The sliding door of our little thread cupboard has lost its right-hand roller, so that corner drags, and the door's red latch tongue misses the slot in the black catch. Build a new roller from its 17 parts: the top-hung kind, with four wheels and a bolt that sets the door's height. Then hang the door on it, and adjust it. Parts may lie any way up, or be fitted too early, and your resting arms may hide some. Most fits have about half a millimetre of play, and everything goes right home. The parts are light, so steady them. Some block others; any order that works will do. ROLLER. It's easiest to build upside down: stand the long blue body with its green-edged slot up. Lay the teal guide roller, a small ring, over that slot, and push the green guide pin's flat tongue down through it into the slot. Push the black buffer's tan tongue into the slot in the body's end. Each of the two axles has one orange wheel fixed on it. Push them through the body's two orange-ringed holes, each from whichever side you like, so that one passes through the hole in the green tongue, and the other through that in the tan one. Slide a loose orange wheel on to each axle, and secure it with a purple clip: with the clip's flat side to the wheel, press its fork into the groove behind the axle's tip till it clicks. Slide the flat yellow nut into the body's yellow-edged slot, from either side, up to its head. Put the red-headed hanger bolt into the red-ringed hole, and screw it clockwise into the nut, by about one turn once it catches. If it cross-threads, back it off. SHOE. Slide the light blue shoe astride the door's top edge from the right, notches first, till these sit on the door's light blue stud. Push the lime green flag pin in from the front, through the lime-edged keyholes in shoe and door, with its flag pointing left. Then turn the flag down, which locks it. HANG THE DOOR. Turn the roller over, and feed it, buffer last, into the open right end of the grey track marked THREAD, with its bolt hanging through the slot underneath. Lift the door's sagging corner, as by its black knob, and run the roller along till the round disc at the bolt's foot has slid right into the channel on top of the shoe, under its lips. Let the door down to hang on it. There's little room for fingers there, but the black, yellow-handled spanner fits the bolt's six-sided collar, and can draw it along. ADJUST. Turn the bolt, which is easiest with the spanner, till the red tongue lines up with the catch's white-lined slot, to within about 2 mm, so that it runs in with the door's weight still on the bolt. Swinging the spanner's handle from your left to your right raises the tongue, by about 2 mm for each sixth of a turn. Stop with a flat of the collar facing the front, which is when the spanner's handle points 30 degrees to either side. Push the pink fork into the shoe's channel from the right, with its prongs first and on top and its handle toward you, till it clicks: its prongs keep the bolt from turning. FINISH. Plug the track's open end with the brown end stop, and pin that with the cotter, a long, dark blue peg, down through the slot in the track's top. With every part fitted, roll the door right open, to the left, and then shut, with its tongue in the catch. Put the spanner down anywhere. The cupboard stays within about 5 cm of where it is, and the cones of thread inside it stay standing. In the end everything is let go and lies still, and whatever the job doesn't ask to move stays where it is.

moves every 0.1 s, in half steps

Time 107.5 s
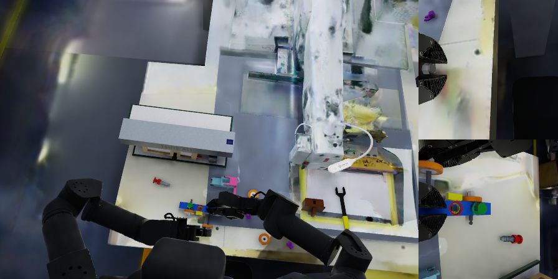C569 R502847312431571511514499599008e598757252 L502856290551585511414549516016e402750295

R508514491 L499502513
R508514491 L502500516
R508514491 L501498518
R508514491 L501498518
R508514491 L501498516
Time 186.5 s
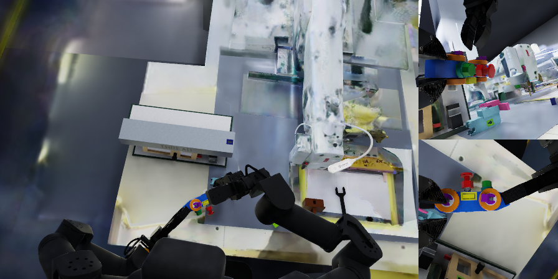C569 R512809321461591513462471588021e600750259 L483823308569485570489594531026e395769269

R574542506520498496500 L501490498507502504490
R549538503512498497500 L503496497
R519522501 L503498497
R512510499
hold
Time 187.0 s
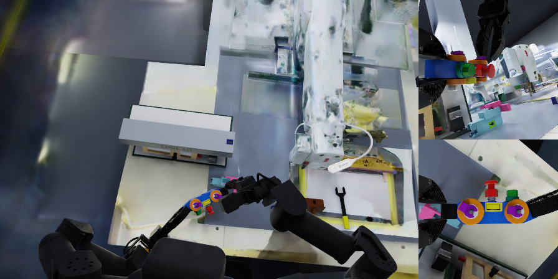C569 R520815322462591519460466585021e606747251 L483823308570484570488594533026e395768270

hold
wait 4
R499506502500502500524
R497512503500502500524
R492518502500502500519
R490522503500500500508
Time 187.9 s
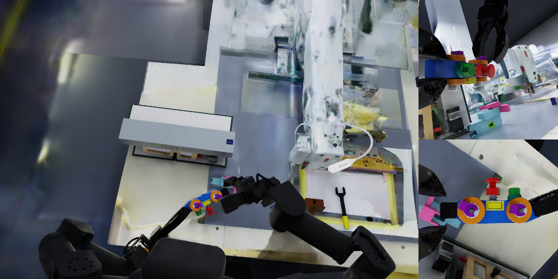C569 R520817322463591520461465585043e605748251 L484822307570484569488594533026e395768270

R490524503
R490522503
R490518503
R494510502
R494510502
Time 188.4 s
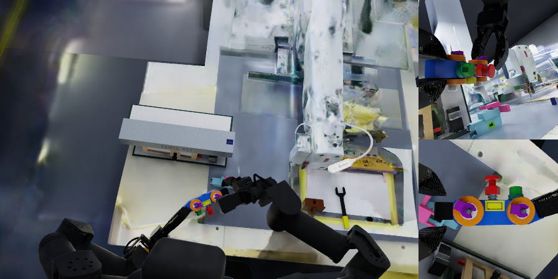C569 R518821323463591520461465585044e604750252 L484822307570484569488594533026e395768270

R492512502
R492514500
R494514502
R496510501
R496504499
